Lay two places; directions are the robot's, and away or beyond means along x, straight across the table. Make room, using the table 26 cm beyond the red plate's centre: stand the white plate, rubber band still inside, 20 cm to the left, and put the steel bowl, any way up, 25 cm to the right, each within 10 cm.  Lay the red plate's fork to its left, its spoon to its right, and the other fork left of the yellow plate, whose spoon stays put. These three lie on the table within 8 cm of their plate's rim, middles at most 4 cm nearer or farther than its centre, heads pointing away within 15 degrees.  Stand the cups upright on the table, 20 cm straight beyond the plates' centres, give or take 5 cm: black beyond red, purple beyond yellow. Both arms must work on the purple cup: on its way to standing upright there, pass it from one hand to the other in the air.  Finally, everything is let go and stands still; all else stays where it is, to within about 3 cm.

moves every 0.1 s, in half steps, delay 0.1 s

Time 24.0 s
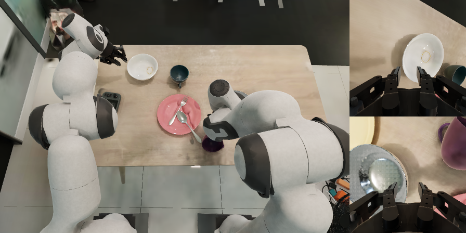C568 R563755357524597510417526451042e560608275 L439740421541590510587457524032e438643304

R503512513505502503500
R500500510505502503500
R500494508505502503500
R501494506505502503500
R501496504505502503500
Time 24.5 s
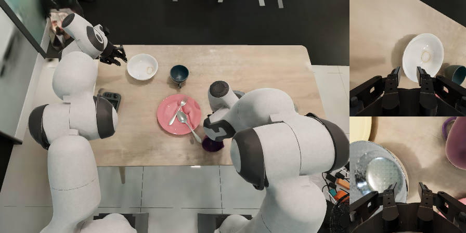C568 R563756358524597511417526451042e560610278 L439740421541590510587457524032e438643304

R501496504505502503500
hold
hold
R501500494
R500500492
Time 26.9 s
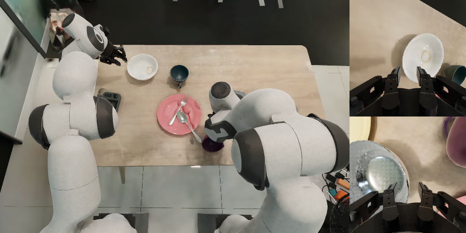C568 R563756358522597513416526452042e560609278 L439740421541590510587457524032e438643304

R500500500498500500460
R500500500498500500460
R500500500498500500474
R498500500500500500490
R498498500500500500494
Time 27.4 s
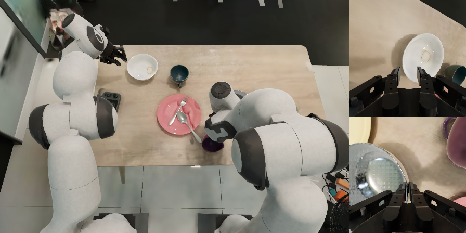C568 R563756358522597513416526452006e560609277 L439740421541590510587457524032e438643304

R498498500500500500494
R498498500500500500494
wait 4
R500486502
R499474504
R496450532
R494428560
R490430608
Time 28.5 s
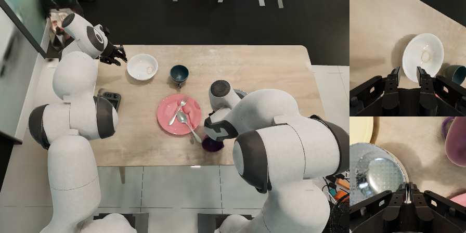C568 R563750361523597512416526452006e561609277 L439740421541590510587457524032e438643304

R486444650
R482472678
R480502692
R478532698
R478552702
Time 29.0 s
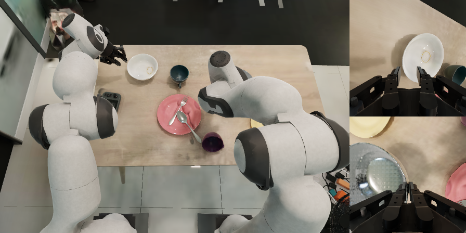C568 R560739385523596513416527453006e561613282 L439740421541590510587457524032e438643304

R480566690
R480572678
R483576644
R486576611
R487570575
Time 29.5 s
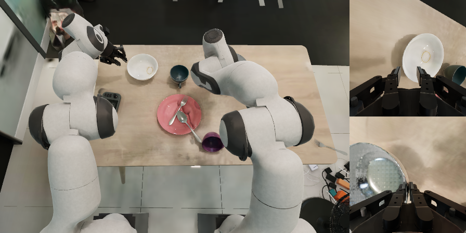C568 R558749412524596512416527453006e559633298 L439740421541590510587457524032e438643304

R490562551
R491546535
R493532525
R493520523
R494516521
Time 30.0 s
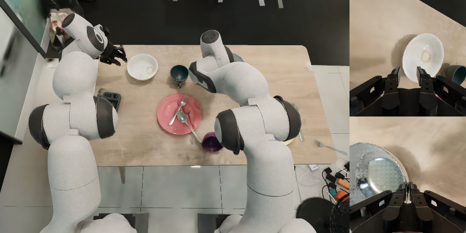C568 R558754415524596512416527453006e558640302 L439740421541590510587457524032e438643304

R492514519
R493516517
R493516517
R493516517
R494516517
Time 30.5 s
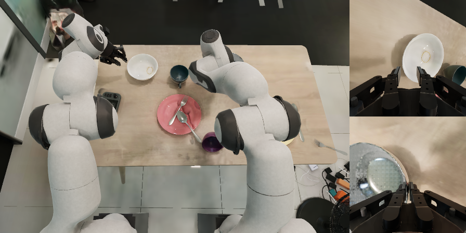C568 R557755416523597512416526452006e558642303 L439740421541590510587457524032e438643304

R497512514
R498508510
R501502504
hold
R501500496
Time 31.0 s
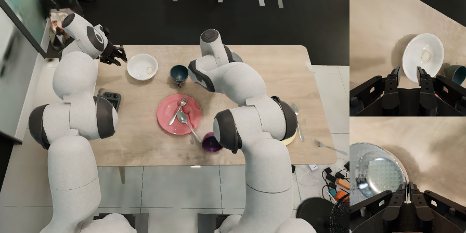C568 R557756418522597513416526452006e558644304 L439740421541591510587457524032e438643304

R501500496
R501500496
R501500496
R501500496
R501500496
R501500496
R501500496
R501500496
R501500496
R501500496
R501500496
R501500496
R501500496
R501500496500500500526
R501500496500500500526
R501500496500500500526
R501500496500500500515
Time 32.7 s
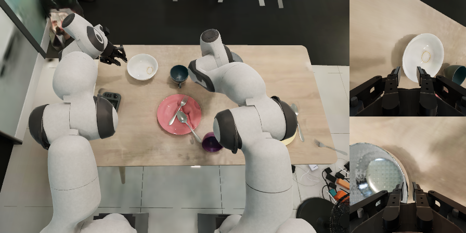C568 R557756417522597512416526452029e558644304 L439740421541591510587457524032e438643304

hold
hold
R498496500
R498496500
R498496500
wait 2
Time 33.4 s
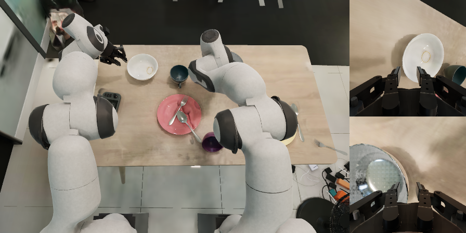C568 R557756417523597512416526452032e558644304 L439740421541591510587457524032e438643304

hold
R496492499 L516500483502502502500
R494486499 L531500468503504505500
R493460494499504504500 L572498425508508512500
R495438487497510505500 L605490385511512517500
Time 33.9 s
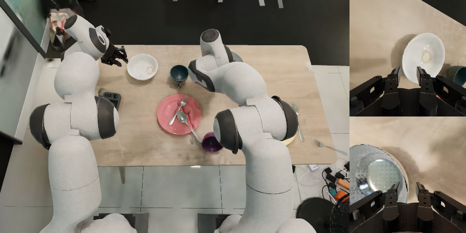C568 R556754417522597513416525452032e559641303 L442742420539591512588459524032e441639302

R512420472491526514500 L631480349513516519500
R528410455485540523500 L642474325510518520500
R557418442480554531500 L640470312510518520500
R577430434478564536500 L632472310512518521500
R590446430476570540500 L625476315512518521500
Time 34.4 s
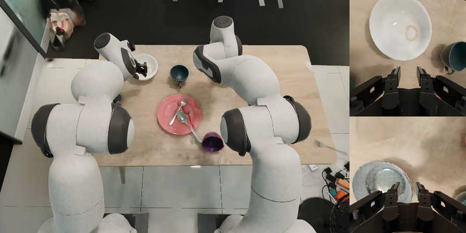C568 R562739410509600501404509473032e564633299 L469742397527595518595470513032e455620289

R592458431476572540500 L624480321512516521500
R588464430476574540500 L623482327512516523505
R583466433476574540500 L626482334512516523505
R579464432476572540500 L624480339512516523505
R579462432474572540500 L624480343512516523500
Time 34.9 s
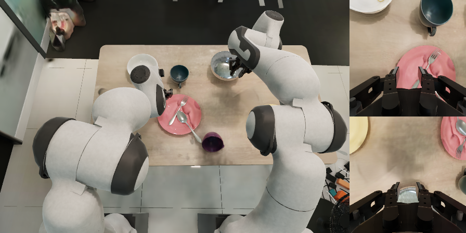C568 R581732398479597489404481519032e577626294 L496741367515596524599484503037e466608271

R574462437476568538500 L620480351512516521500
R547472459482548527500 L581482392509512514500
R542474462483544525500 L576484399510512512500
R517484475487530516500 L544486431506508509500
R510486480487526514500 L559488420508508512500
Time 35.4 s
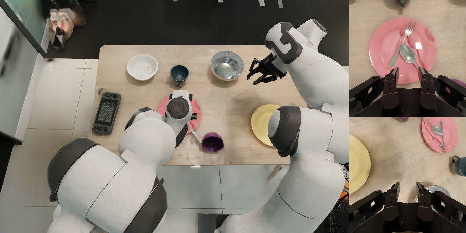C568 R594726389456589490421467551032e587623290 L515740345506595530600495496037e476603255

R502490488490516508500 L550490437506508509500
R504488489490516508500 L575492413507510514500
R504490493493512507500 L555494431504508511500
R503492495495508505500 L570504416505510515500
R501494494495506503500 L585514405508510520500
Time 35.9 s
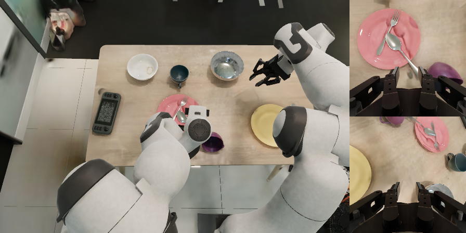C568 R596725387452587491426465558032e589622289 L529738331503594534600500491037e482603244

R499494496496504501500 L574522417510510520500
R496494497496504501500 L562528437510508520500
R496494497 L529524477509506516500
R496496497 L506514509507502514500
L495504525506500511500
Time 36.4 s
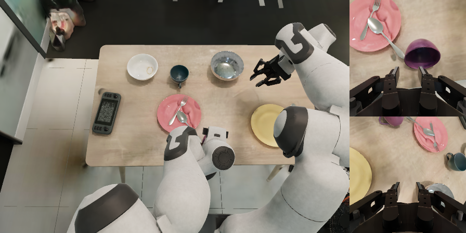C568 R596725387451587491428466560032e589622289 L540742315500593536599506486037e487604235

L495500525504500509500
L498500520504500509500
L499500516504502509500
L499502514505502507500
L500502510503500505500
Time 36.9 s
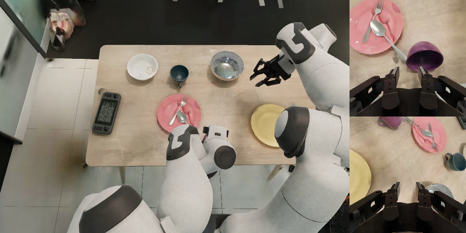C568 R595724387450586491428465561032e590622289 L540742318497593537599508486037e489605234

L499504506
hold
hold
hold
hold
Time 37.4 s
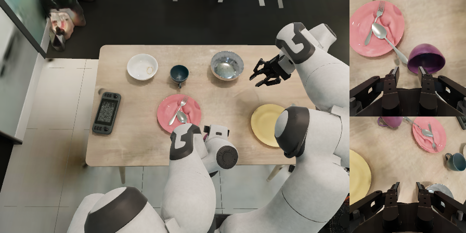C568 R595725387451586490428465560032e590622289 L539742319495592539599510487037e491606234

hold
hold
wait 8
L500514502498506500500
L497528505498510500500
L496558522498520500500
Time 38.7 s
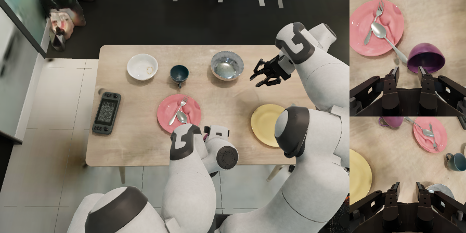C568 R596725386451587490428466560032e590622289 L540744318497593537598510485037e492608237

L492584541500528500500
L489592555502524500500
L490590561504516503500
L498568553505510503500
L508548542505508503500
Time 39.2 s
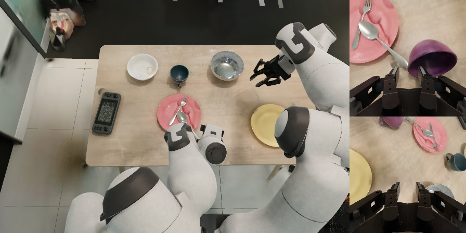C568 R596725386451587490428466560032e590622289 L537756324501593536597509475037e497612244

L513528527504506501500
L511516518
L507510516
L503508515
L499508514
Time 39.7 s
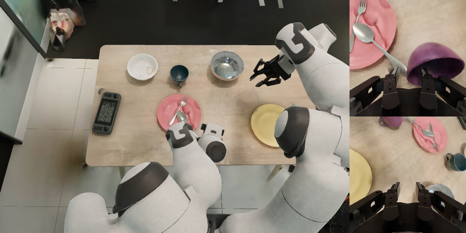C568 R596725386451587490428466560032e590622289 L539758326501593537596510474037e500616247

L500510512
L500510508
L501508504
L502504502
hold
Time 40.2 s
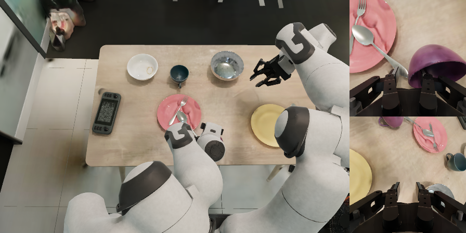C568 R596725386451587490428466560032e590622289 L539760328501592538596510473037e501617247

hold
L500496498
L500496498
L498496498
L498496498
L498496498
L498496498
L498496498
L498496498
L498496498
L498496498
L498496498
L498496498
L498496498
L498496498
L498496498500500500463
L498496498500500500463
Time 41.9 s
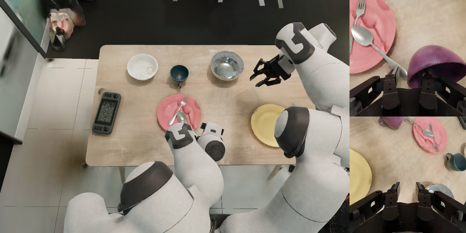C568 R596724387451587490428466560032e590622289 L539760328501592538596510473036e501617247

L498496498500500500464
L498498498500500500479
L495502495500500502490
L493508493499500504491
L493508494499500504491
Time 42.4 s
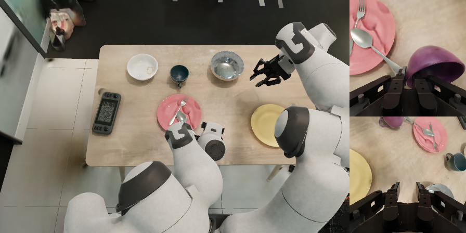C568 R596724387451587490428466560032e590622289 L540758328502592539596509473009e501617247

L493508494
L493508494
L495508495
L495508495
L495498495
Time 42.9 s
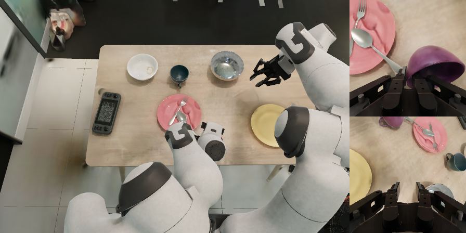C568 R596725387451587490428466560032e590622289 L539758328502592539596509473009e501616246

L495486497
L496464497497486493491
L498442500495474485491
L507430506494454470491
L518420510494438458491
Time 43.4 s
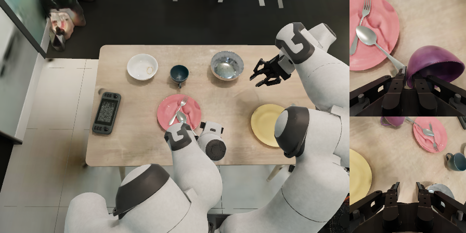C568 R596725387451587490428466560032e590622289 L538754328502593537599504486009e498614245

L529422516493428452491
L534428521492422447491
L540436526492420447491
L543442529493420445491
L548446536493422445491
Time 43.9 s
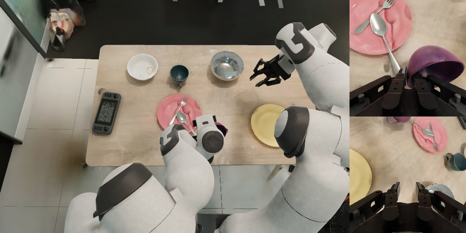C568 R596725387451587490428466560032e590622289 L541745330510593536593479530009e493609245

L554446548495420444491
R486490491 L556444556497420444491
R469480480 L559444561499420445491
R426456450 L559446561499420445491
R390432421 L561450563499420445491
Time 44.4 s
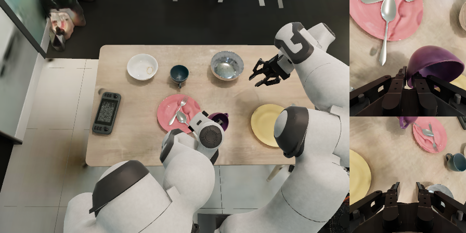C568 R593724387451587490428466560032e587619286 L548739334519590538557458571009e492609246

R359410392 L558454565499420447491
R340398374 L557456569499418447491
R336406365 L557460573500420449491
R338420363 L559464573502420451491
R368452384504504503500 L554474566504434460491
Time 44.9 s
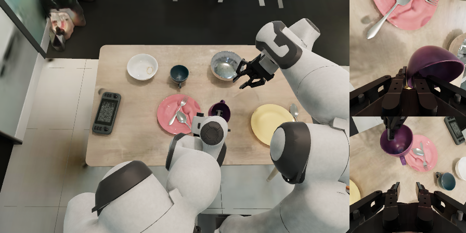C568 R563707370453587488426468559032e578605271 L555732340526586544496456590009e494610244

R399480406503506505500 L547478559508448471491
R444498436503506505500 L537484550510466482491e555542481
R474506458501506504500 L525486546511478488491e544534486
R491506472501506504500 L522488541511488494491
R494504480501506506500 L521488539511494496491
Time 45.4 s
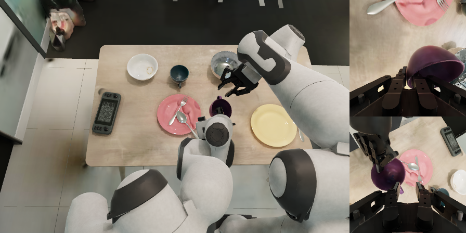C568 R554705363454588488426468559032e573599261 L558732342526584548476457587009e498613242

R494500480503504507500 L516486540511496498491
R493500482503504507500 L517486538509498498491
R496500481 L514488533509498498491
R497498483 L510494522506498499491
R496496489 L503498513
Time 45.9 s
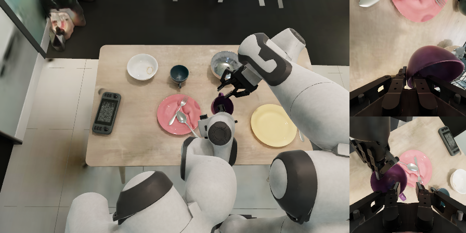C568 R554706361451587490428467561032e573598260 L561730346526582551475455585009e501615242

R497496495 L498502508
R496498499
hold
R499502504
R501502504 L498498498
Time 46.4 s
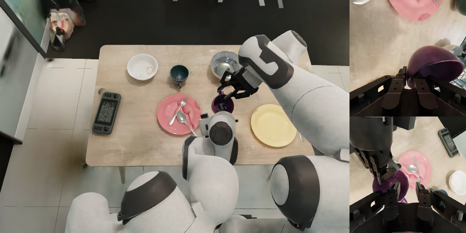C568 R553705360451587491428466560032e573598258 L560730348525581552475453585009e502616242

R501502504 L499498496
R501502504 L499498496
R499502504 L501498496
R499502504 L501498496
R499502504 L501498496
R499502504 L501498496
R499502504 L501498496
R499502504 L501498496
R499502504 L501498496
R499502504 L501498496
R501500504 L501498496
R501500504 L499498496
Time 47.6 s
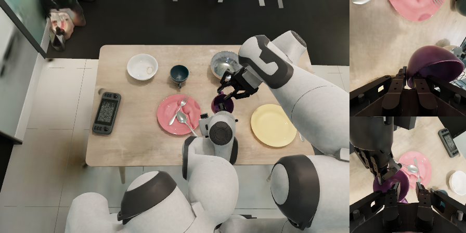C568 R553705360451587490428466560032e573598259 L560730347525581552474454585009e502616242

R501498504 L499498496
R501498504 L498496498
L498496498
hold
hold
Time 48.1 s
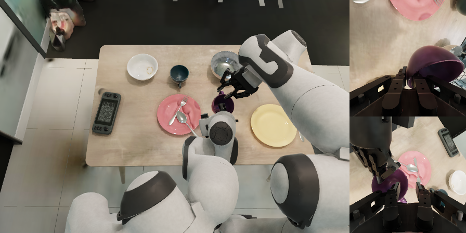C568 R553705361451587491428465560032e573598259 L561730347526581552474454585009e502616242

L496502497
R496512501496500497500 L496502497
R491522502495500497500 L496502497
R480552508489498494500
R469576512486498491500
R465588513488498489500
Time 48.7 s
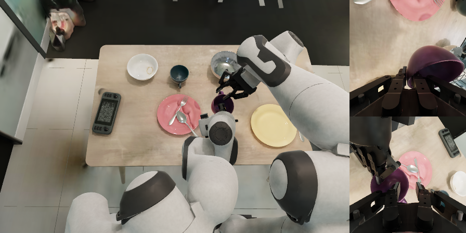C568 R551710361451586487427467560032e573600263 L560730347526581552474454585009e501616242

R467592512490500488500
R478568508494500489500
R489544504496500491500
R500516502498502491468
R504500503500502492468
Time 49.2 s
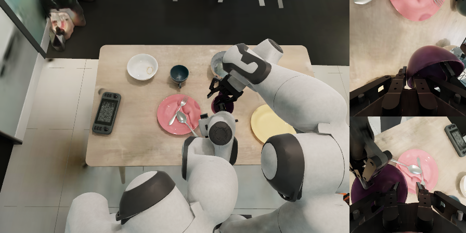C568 R546723362452586484426470560031e573604271 L560730347526581552474454585009e501616242

R506496501500502492469
R502494502499502494484 L505502497
R500496500499502494491 L513494498
R500496500499502494491 L513494498
R500496500499502494491 L513494498
